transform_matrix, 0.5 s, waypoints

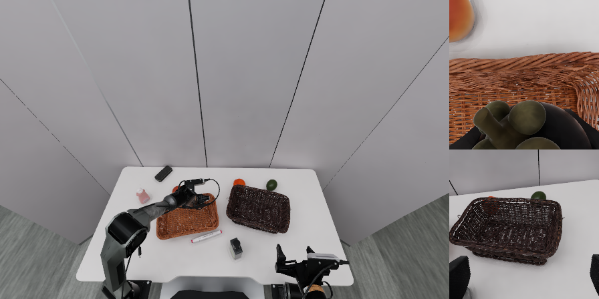R 116 -289 282, 89 3 -46, -2 -100 -9, 100. L 374 102 93, 31 -2 -95, 15 -99 7, 53. Camera -64 -50 1000, 66 0 -75, 1 -100 1
right matrix: 0.463 -0.019 0.886 0.116 -0.093 -0.995 0.027 -0.289 0.881 -0.095 -0.463 0.282; gripper: 0.100
left matrix: 0.938 0.154 0.309 0.374 0.168 -0.986 -0.018 0.102 0.302 0.069 -0.951 0.093; gripper: 0.053

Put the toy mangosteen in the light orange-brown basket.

left matrix: 0.936 0.160 0.313 0.367 0.181 -0.983 -0.038 0.099 0.302 0.092 -0.949 0.066; gripper: 0.013
